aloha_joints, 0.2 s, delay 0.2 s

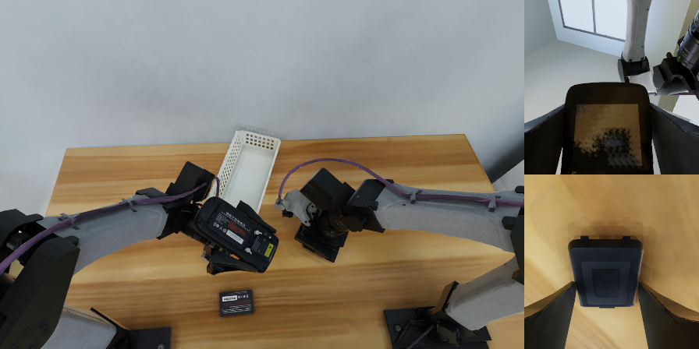R joints 46 94 50 -31 -3 -13, 197 -123 22, 14 22 -96, 86 -51 1, 59. L joints -33 90 42 -19 83 -114, 132 42 197, -49 -86 -11, 87 -49 -2, 75. Camera -47 72 742, 52 -7 -85, -8 -100 4
[-0.569, 1.579, 0.731, -0.332, 1.447, -1.989, 0.86, 0.811, 1.636, 0.872, -0.543, -0.047, -0.225, 0.68]

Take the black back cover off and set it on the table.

[-0.569, 1.579, 0.731, -0.333, 1.447, -1.988, 0.39, 0.811, 1.652, 0.869, -0.553, -0.059, -0.223, 0.27]
